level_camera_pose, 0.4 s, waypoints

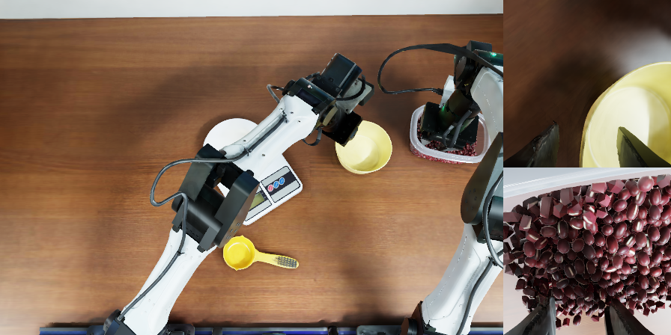R 369 854 365, -3 100 -10, 95 0 -32, 29. L 192 861 404, 47 87 16, 71 -26 -66, 41. Camera 908, -1 94 34, 100 1 0
R592714341497600490595500468029 L548715351547587516571474434041

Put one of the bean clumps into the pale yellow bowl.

R592716340496599487594500467029 L537691354551584521569475433042
